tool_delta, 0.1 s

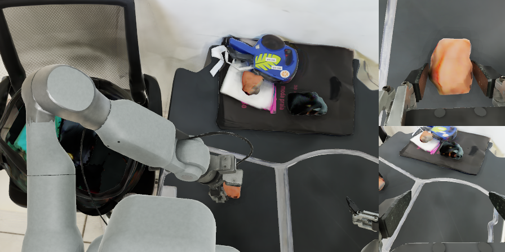R 423 1167 321, -24 60 76, 95 1 30, 100. L 106 1366 389, 34 94 4, -6 6 -100, 57. Camera 1390, 0 92 39, 100 0 0

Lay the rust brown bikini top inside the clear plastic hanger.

L501499503500500500459
